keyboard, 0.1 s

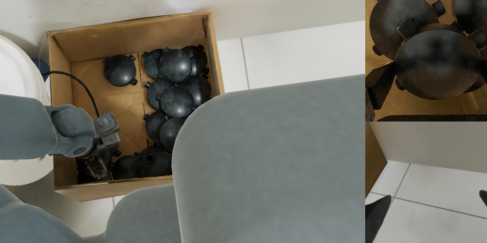R 365 1008 329, -32 57 76, 92 -1 40, 101. L -227 1167 195, -2 100 -2, 47 0 -89, 88. Camera 1245, 0 97 24, 100 0 0

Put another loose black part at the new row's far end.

L> a1 r1 x16
